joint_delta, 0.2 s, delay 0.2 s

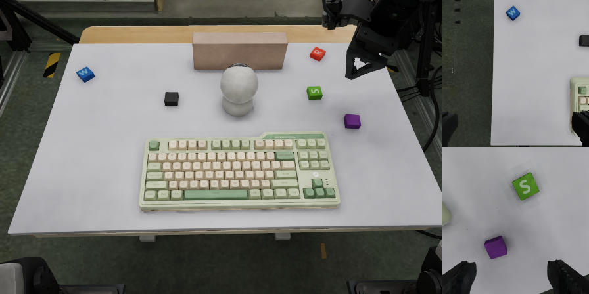R joints 5 117 110 -78 -6 -59, 408 -236 139, 8 12 -99, 90 -44 2, 51. L joints 13 76 98 -83 5 11, 275 336 307, 49 1 -87, 1 -100 -1, 81. Camera -47 36 550, 54 -2 -84, -2 -100 1

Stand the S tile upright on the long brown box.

R544624609481544359499
